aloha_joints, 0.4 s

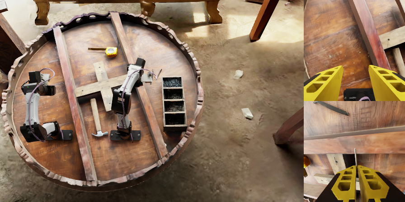R joints -16 93 76 -63 -7 62, 321 -293 148, 21 7 -98, -95 -22 -22, 4. L joints 9 58 63 -69 4 9, 224 249 221, 45 0 -89, -1 -100 0, 49. Camera -576 -398 1670, 45 0 -89, 0 -100 0
[0.160, 1.014, 1.105, -1.201, 0.074, 0.154, 0.52, -0.274, 1.618, 1.335, -1.102, -0.121, 1.081, 0.04]

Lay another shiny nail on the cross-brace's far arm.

[0.160, 1.014, 1.105, -1.201, 0.074, 0.154, 0.53, 0.082, 1.743, 1.431, -0.929, -0.070, 1.433, 0.01]
